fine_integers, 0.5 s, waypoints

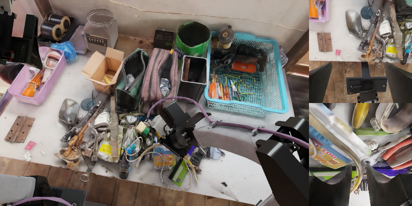R 213 -93 29, 9 16 -98, 88 -48 0, 23. L 280 340 369, 48 -2 -87, -1 -100 1, 87. Camera 5 7 726, 50 1 -87, 11 -99 5
21261,-9272,2906,-26119,-15469,-2478,2300,28017,33991,36912,30277,-181,7831,8700

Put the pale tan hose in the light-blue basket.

21351,-9400,2614,-26291,-15381,-2451,2268,28028,33990,36930,30273,-192,7847,8700
